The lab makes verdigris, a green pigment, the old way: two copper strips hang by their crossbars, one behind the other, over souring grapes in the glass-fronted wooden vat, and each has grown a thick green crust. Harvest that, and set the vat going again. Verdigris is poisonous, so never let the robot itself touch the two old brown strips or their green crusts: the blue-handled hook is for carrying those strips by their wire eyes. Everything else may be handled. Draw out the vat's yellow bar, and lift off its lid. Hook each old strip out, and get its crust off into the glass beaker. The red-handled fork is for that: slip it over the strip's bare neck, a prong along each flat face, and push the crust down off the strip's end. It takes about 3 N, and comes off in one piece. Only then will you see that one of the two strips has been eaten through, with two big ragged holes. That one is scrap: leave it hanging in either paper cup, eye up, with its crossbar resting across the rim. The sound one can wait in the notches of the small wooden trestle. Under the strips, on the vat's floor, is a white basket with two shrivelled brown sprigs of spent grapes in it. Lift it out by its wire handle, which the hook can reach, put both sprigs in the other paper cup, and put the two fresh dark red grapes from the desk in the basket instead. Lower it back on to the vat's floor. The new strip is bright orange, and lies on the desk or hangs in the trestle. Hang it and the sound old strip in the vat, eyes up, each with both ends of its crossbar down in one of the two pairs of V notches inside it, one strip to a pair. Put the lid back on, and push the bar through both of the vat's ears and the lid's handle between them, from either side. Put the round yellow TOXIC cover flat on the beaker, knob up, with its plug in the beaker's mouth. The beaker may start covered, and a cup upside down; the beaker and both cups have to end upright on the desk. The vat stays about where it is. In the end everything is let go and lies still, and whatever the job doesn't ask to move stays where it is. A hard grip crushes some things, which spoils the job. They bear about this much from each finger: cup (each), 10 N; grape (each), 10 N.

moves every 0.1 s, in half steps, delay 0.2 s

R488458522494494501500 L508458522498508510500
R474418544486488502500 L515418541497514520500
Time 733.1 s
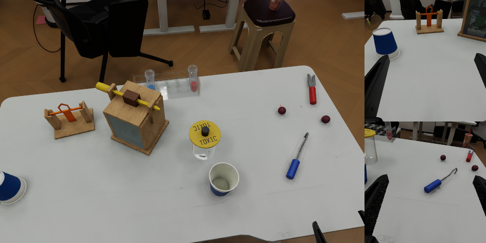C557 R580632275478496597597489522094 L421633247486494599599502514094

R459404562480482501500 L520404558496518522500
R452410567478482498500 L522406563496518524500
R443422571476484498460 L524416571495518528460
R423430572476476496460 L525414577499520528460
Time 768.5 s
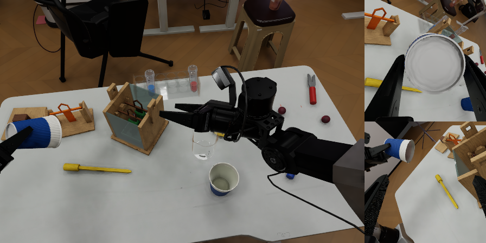C557 R486604321403502525519571568094 L420608310530523593570429496060

R435480475487490530500 L554460505516508468500
R437480477487490530500 L552460505516508468500
R441474478488488533500 L548462504514510468500
R443472478488488533500 L546462504513510470500
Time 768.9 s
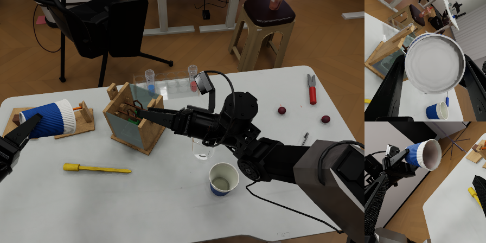C557 R475599316403482519498580560094 L431598311537505593550415485060

R445470480486490532500 L544464503511512469500
R445468480486490532500 L544466501512514467500
R464482488493492519500 L532476501508512477500
R483500493499496506500 L520488501504508487500
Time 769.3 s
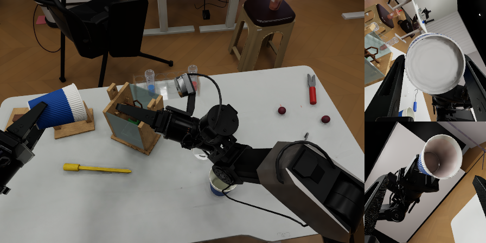C557 R465593313408463516476582552094 L439590311544488589527407474060

R496502497 L514490500504506490500
L514490498504504490500
L512490500504504490500
L512490500503504492500
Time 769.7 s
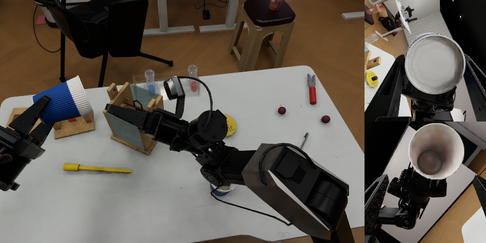C557 R463593312408463515475582551094 L442588311546482587519406471060

L510494500503504494500
L506498499
hold
hold
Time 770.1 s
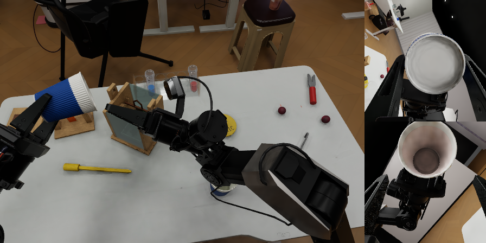C557 R463593312409462515475582551094 L443587311547479586515406469060

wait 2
R481490505
R460482507
R454478506502502500500
R459486503
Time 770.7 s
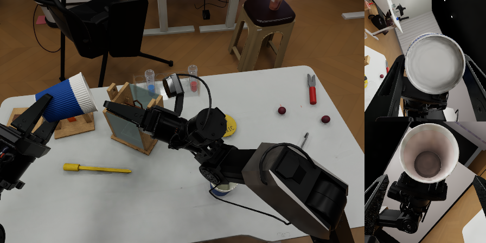C557 R461590314409462516474582551094 L443587311547479586515406469060

R467488504
R481492503
R484494501
R482494501500502498500
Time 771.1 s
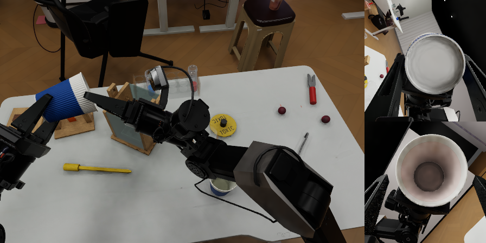C557 R455587315409462516474582552094 L443587311547479586515406469059

R482496501
R484496499
R484496501
R483496503
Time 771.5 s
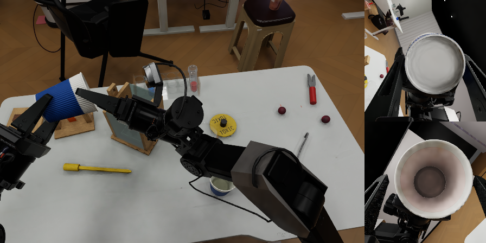C557 R452586315409462517475582552094 L443587311547479586515406469059

R486498502
R492500501502502500495
R494502499500502500495
R496504497500500500495
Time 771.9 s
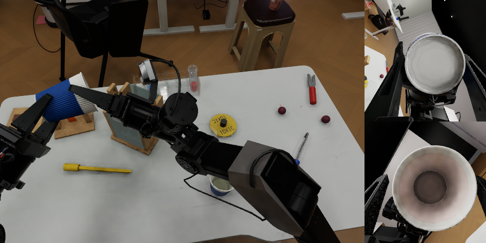C557 R450585316409462517475582552092 L443587311547479586515406469059

R496502497500500500495
R496504497500500498495
R496504497500500498495
R498502500500500500495
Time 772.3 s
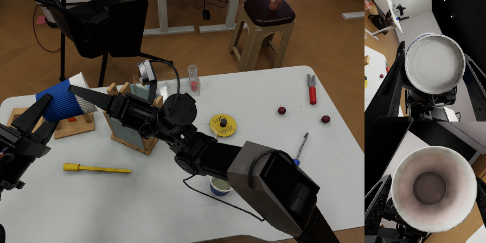C557 R450585316409462517476582552085 L443587311547479586515406469059

R500500500500500500495
R500502500500500500495
R500500500500500500495
R500500500500500500495
